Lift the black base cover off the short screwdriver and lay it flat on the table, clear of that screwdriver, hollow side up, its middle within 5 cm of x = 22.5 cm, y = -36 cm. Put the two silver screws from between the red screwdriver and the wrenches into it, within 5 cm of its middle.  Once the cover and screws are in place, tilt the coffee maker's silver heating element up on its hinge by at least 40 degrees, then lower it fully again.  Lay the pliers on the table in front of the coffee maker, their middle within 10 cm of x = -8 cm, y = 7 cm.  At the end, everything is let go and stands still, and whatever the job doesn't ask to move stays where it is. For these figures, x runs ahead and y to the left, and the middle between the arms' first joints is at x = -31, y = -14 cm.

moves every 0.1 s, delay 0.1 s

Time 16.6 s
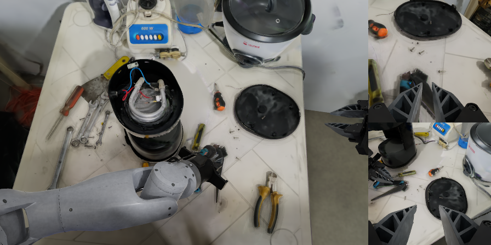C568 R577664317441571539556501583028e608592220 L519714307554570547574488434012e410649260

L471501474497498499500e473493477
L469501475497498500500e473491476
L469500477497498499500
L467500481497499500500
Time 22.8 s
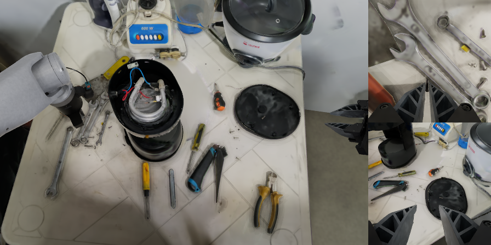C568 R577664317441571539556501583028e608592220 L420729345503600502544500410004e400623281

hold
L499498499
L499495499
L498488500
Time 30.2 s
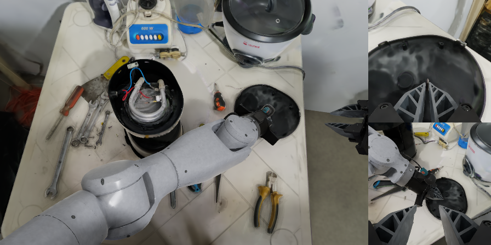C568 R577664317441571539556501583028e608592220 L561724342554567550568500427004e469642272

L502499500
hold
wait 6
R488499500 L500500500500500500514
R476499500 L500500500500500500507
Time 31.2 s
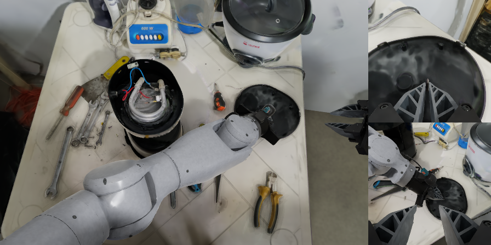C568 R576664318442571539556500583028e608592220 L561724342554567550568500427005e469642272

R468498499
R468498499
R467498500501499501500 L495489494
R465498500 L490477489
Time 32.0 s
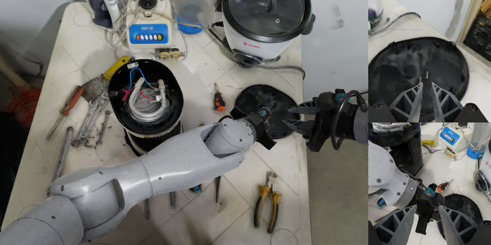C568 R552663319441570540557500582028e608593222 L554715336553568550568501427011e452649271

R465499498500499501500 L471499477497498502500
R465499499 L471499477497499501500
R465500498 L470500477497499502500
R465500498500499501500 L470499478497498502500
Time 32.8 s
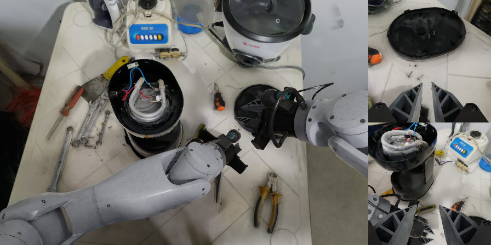C568 R526663321441569541557500582028e607594234 L532713318547574548571500430011e429655260

R464499498 L470499477497498502500
R465500497 L470499477497498502500
R464500497 L471499476497499502500
R464500498 L470499477498499502500
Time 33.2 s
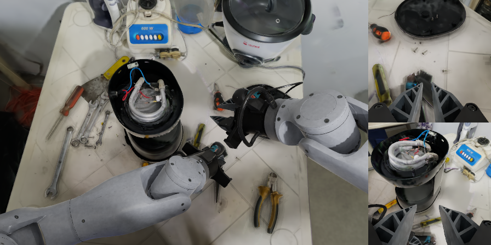C568 R513662322440568542557499582028e605596242 L521712309544577546573499431011e419655253

R464499498 L470499477498498502500
R464499497 L470499476497498503500
R464500497500499501500 L470498477497499503500
R464500497 L470498479497499502500
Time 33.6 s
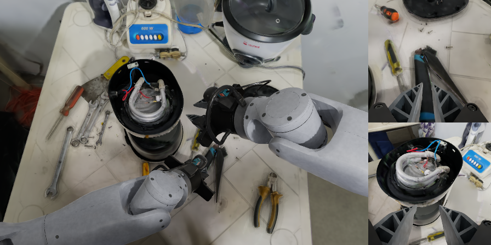C568 R500662322440568542557499582028e600598252 L509712301541579545574500433011e409653246

R464500497 L467497482497498503500
R465499498 L466496484497498503500
R478500498 L478497491e482488499
R481500498500498501500 L479498495497499503500e486489503
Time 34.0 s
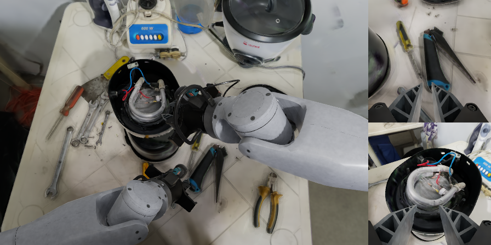C568 R486661322439568541556500583028e594600262 L496710294537582542576499435011e399648242

R481501500 L479496496496499504500
R478500499 L478495497496499504500
R486500498 L486497498498499502500
R490500499 L488497499498499502500
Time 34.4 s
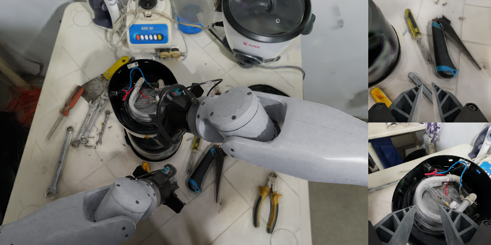C568 R479661323438567541555500583028e590602266 L490709293533586539576500436011e395645243

R491500500 L488498499498499502500e491490509
R490500499 L488497500498500502500e490489511
R491501499 L489498501
R493501500 L491498500499500502500
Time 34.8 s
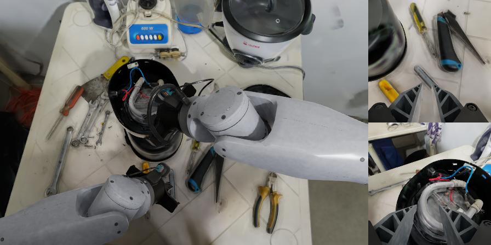C568 R476661323438567541555500583028e588603268 L486708292531588536577499436011e392642245

R495500500 L492498500
R495500499 L494498500e494492508
R495501499 L493498500499500501500e493491510
R495501499 L492498501
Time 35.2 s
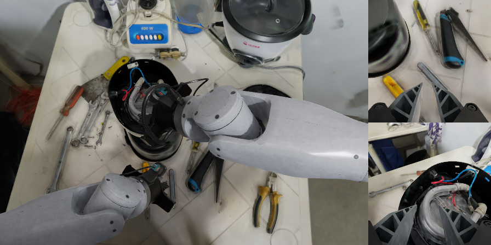C568 R474661323438567541555500583028e587603270 L484708292530589535577499436011e391640246

R497501500 L495499501499500501500
L497500499
hold
hold
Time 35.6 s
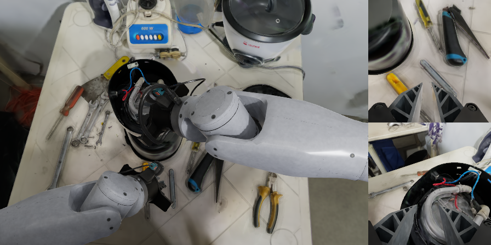C568 R473661323438567541555500583028e586604271 L482708292529589535577500437011e390639247

hold
R497507502
R495513504
R493518504500499501500
R493518504
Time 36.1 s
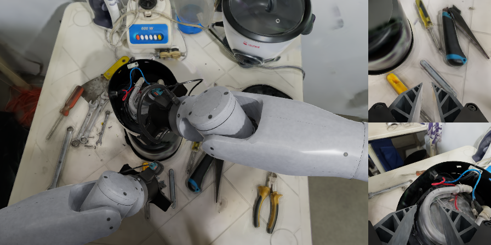C568 R472664324438567541555500583028e584605271 L482707292529589535577499436011e390639247

R495515502
R495511501
R496507500
R498504500
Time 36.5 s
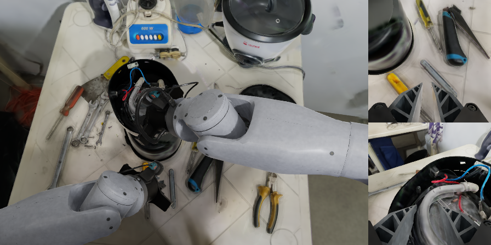C568 R470669326438567541555500584028e582607273 L482707292529589535577500436011e390639247

R499502499500499500494
R500501499500499500494
R500501499500500500489
R500500500500500500489
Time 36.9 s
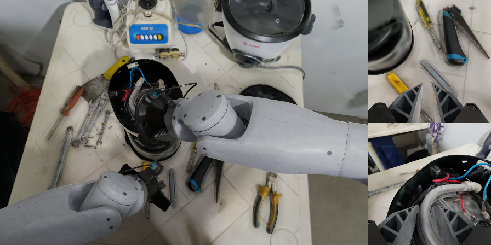C568 R470670326437567540554500584020e582607273 L482707292529589535577500436011e390639247

R500500500500500500490
R500500499500500500492
R500500499500500500495
R500500500500500500495
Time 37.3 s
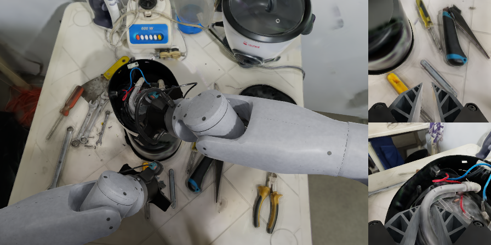C568 R470670326437567541554500584015e582607273 L482707292529589535577500436011e390639247

R500497500495500500504
R500494500490500500500
R499490503487501501500
R498487505485501501500
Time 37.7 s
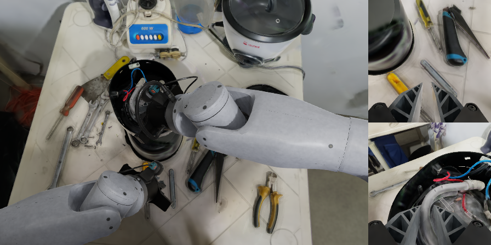C568 R470669325437570534555509583014e581606274 L482707292529589535577500436011e390639247

R498486506484501501500
R498485506484501502500
R498485508484501502500
R498485509484501502500
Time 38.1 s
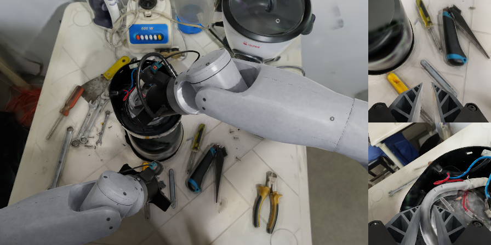C568 R470665326435575514555534576014e578603277 L482707292529589535577500436011e390639247

R498486510484501501500
R498486510484501501500e483481513
R498486511484501501500e481478513
R499487511484501501500
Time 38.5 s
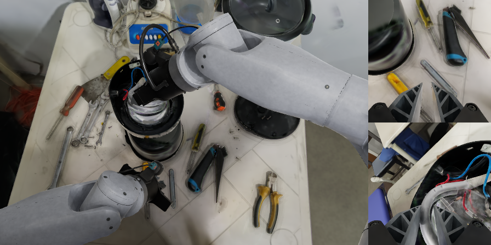C568 R470661328433574495555553564014e572599281 L482707292529589535577500436011e390639247

R498488512485501501500
R498489512485501501500e475486511
R498490512485501501500e469473512
R499491512487501501500
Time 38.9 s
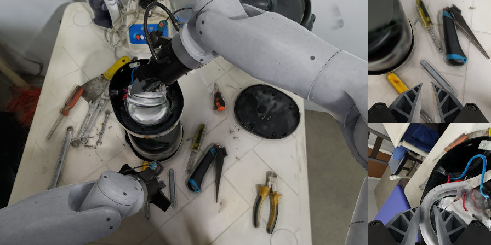C568 R470657331431570480554567551014e565594285 L482707292529589535577500436011e390639247

R499494509494501499500
R498497505e489488503
R499497502
R499497502
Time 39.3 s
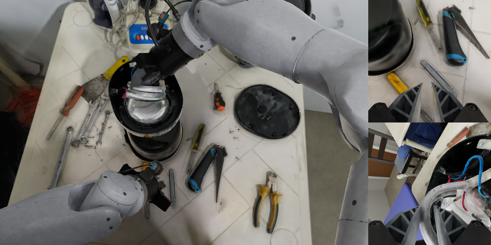C568 R470656333431568475554571544014e557587288 L482707292529589535577500436011e390639247

R499498502
R499498502
R500498502
R500498501
R499498501
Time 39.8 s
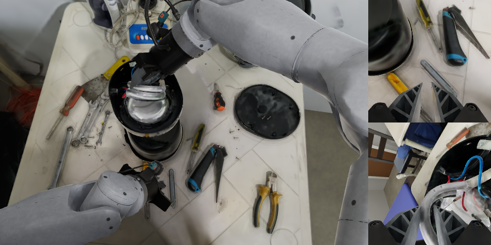C568 R470656333431568475555571544014e557587288 L482707292529589535577500436011e390639247

R499498501
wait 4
R499501496506499500500
R499504493512499500500
R502507490516499499500
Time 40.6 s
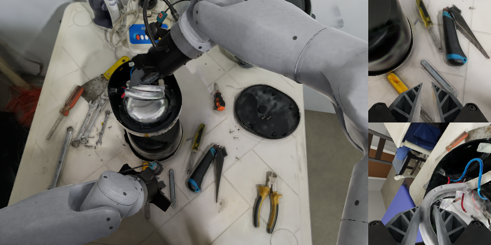C568 R469656333431570479554568549014e558585288 L482707292529589535577500436011e390639247

R503509489518499499500e518480492
R503510488518499499500e516482492
R504512489518498497500
R504513490518498497500
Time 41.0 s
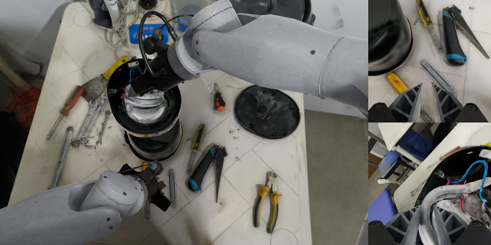C568 R469659330433574500555549567014e566579284 L482707292529589535577500436011e390639247

R504514490518499498500
R504515491517499498500
R503515491517499498500
R503516492517499498500
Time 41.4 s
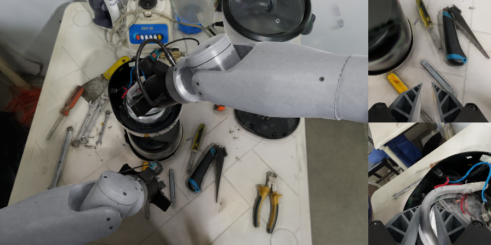C568 R469663328435574517555530578014e570578282 L482707292529589535577500436011e390639247

R503516491516499499500
R502515493515499499500
R502515493514499498500
R502514494511499498500
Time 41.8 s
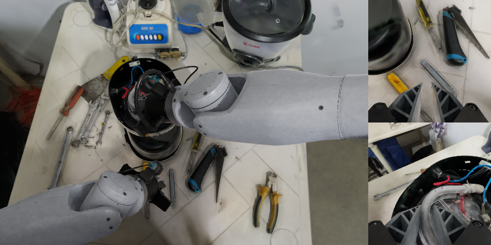C568 R470668327437569536555507583014e572580281 L482707292529589535577500436011e390639247

R502512495508499499500
R502509496503500499515
R502507496500500499515
R502506497500500499510
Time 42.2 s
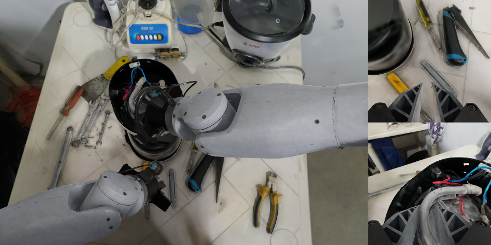C568 R470669327437566541554501584023e571581282 L482707292529589535577500436011e390639247

R502506497
R502506496
R502506496
R502505497
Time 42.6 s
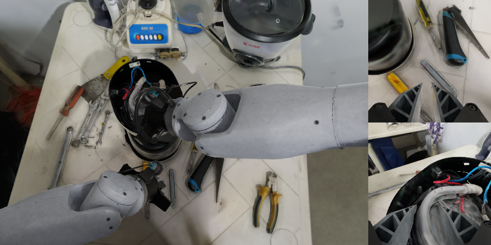C568 R470670326437566541554500584028e572581282 L482707292529589535577500436011e390639247

R503492497
R504480497
R509469498
R514467496e522485484
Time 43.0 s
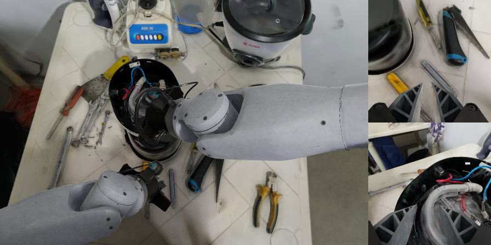C568 R471666324438567540554501584028e573579280 L482707292529589535577500436011e390639247

R510479498e516493488
R504490501
R501498501
hold
